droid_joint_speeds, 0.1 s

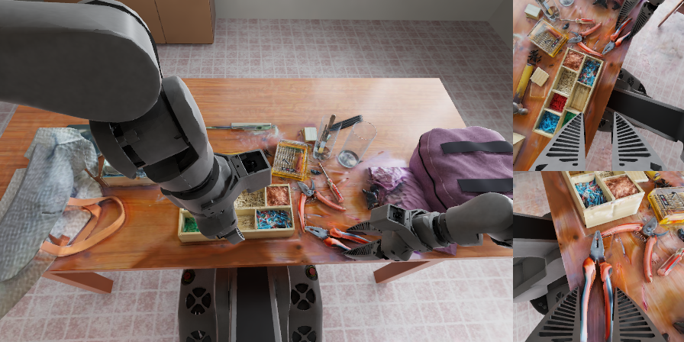R joints 37 -81 -163 -113 45 -16 27, 396 -261 23, 16 43 -89, 93 -36 0, 55. L joints -35 39 114 -122 -122 64 16, 380 44 218, 7 -17 -98, -93 -37 -1, 49. Camera 188 22 742, 52 -5 -85, -4 -100 3

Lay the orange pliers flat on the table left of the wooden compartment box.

[0.36, -0.19, -0.14, -0.13, -0.12, -0.21, 0.19, 0.87, 0.00, 0.00, 0.00, 0.00, 0.00, 0.00, 0.00, 0.58]
